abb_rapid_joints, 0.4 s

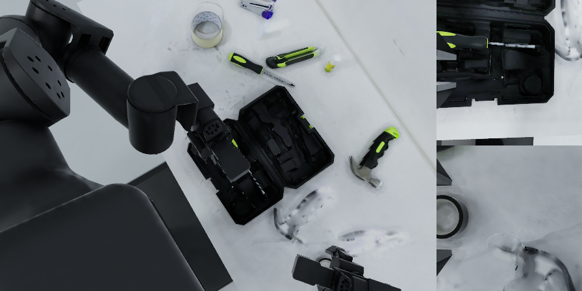R joints -33 -62 69 -110 32 8 66, 311 -253 25, -3 3 -100, 75 66 0, 73. L joints -8 50 -57 -144 -34 74 -66, 220 118 90, 2 -30 -95, -100 -6 0, 27. Camera 167 25 859, 8 14 -99, 86 -51 0
T_ROB_R: MoveAbsJ [-33.0,-62.2,69.1,-110.4,32.0,7.8,66.4], vmax, fine, tool0;
T_ROB_R: g_MoveTo 72.9;
T_ROB_L: MoveAbsJ [-7.9,50.1,-56.5,-144.3,-33.8,74.0,-66.1], vmax, fine, tool0;
T_ROB_L: g_MoveTo 26.8;

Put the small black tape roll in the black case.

T_ROB_R: MoveAbsJ [-32.7,-61.4,69.5,-109.0,32.3,7.4,65.7], vmax, fine, tool0;
T_ROB_L: MoveAbsJ [-6.7,51.8,-51.9,-144.6,-33.4,71.6,-68.7], vmax, fine, tool0;
T_ROB_L: g_MoveTo 27.4;
